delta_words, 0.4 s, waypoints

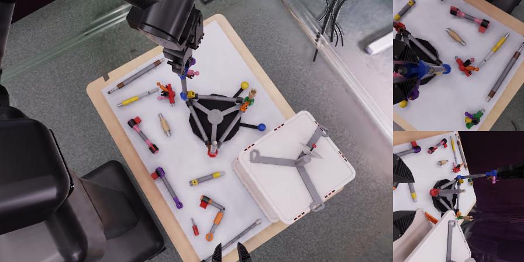R 80 830 -79, -3 46 89, 100 0 4, 39. L -38 825 394, 1 100 -1, 42 1 91, 17. Camera 1102, 0 97 25, 100 0 0

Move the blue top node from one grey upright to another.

R right 0 open 1 L right 1 down 7 away 1 tipaway 0 close 17
